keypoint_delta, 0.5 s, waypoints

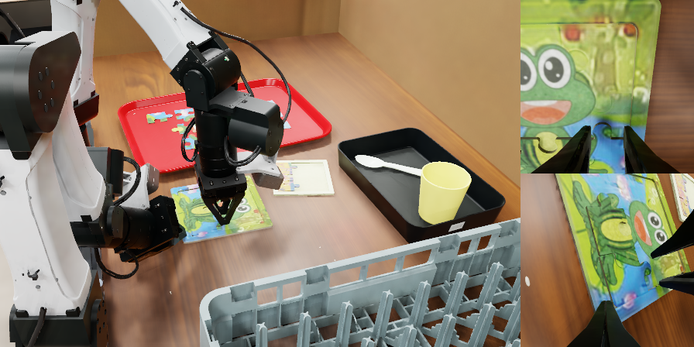R -127 552 621, 49 62 62, 82 -57 -8, 0. L -61 544 658, 3 100 -2, 27 -2 -96, 23. Camera 570, 0 58 82, 100 0 0

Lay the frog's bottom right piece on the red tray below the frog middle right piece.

R500503496494504500495505501 L499516501487503502485499510
